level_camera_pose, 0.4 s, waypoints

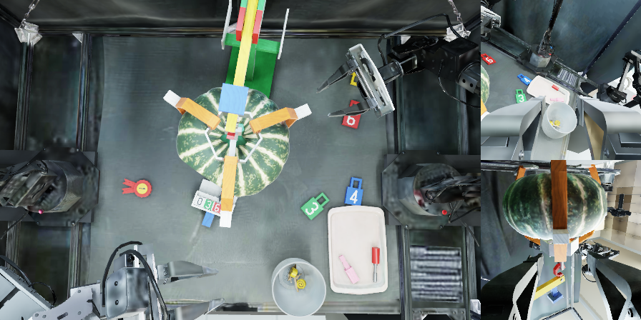R 179 638 178, -89 19 -41, 42 0 -91, 48. L -40 490 -149, 93 35 9, 24 -43 -87, 34. Camera 853, 0 100 9, 100 0 0
R545659294411519459542500409048 L490622213593535509524457413034

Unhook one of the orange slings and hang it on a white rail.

R534662290411519459542500409048
